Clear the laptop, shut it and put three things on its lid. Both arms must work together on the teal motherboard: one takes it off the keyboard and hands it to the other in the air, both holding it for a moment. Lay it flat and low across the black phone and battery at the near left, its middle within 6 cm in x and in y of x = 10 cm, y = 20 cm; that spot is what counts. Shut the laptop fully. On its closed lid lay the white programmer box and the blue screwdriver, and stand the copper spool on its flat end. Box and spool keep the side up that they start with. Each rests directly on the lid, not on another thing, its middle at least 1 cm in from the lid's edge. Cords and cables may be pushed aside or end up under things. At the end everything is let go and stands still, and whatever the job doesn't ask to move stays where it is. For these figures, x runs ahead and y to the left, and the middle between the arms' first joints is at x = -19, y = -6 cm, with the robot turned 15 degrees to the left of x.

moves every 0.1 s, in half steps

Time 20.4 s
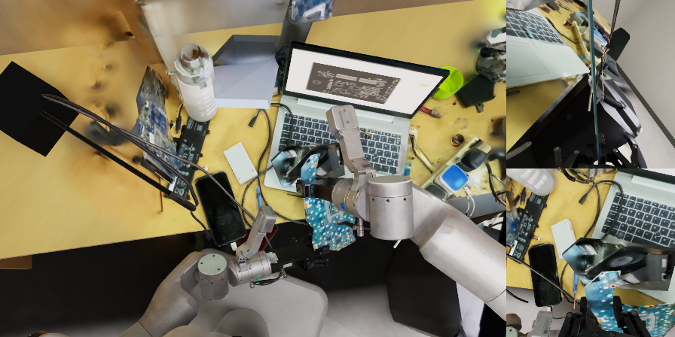C577 R527708291468589533594526520032e609641219 L542746264594521526533434432006e426708193

L502498498500502500495
hold
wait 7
R500500500500500500526
R500500500500500500526
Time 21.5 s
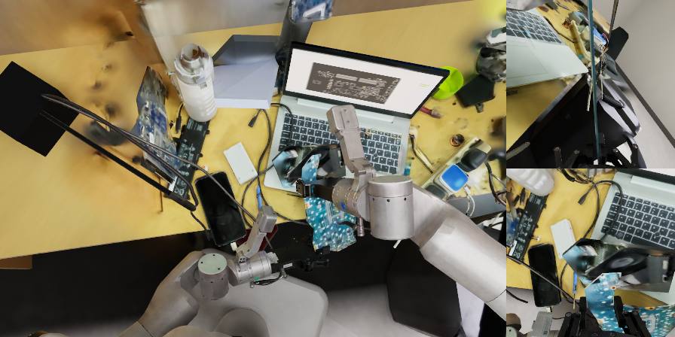C577 R527708291469589533595526520042e609641219 L542746263595520525532434432005e426708194

R500500500500500500523
R500500498500500500507 L497502505
L497502505
L497502505
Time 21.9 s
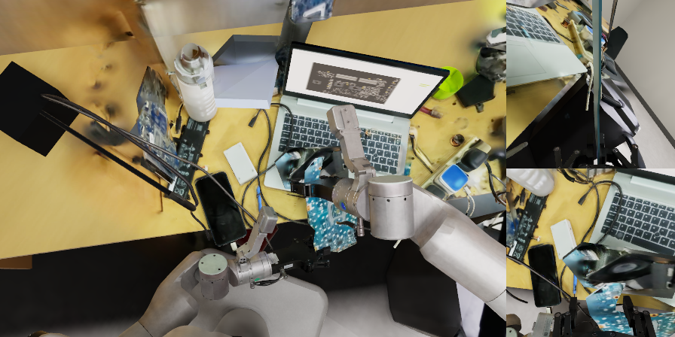C577 R527708291469589533595526520057e609641219 L542746263595521525532434432005e426708194

L496502503
hold
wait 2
R502492498 L487496498491498498496
R505486495 L477494498485498495496
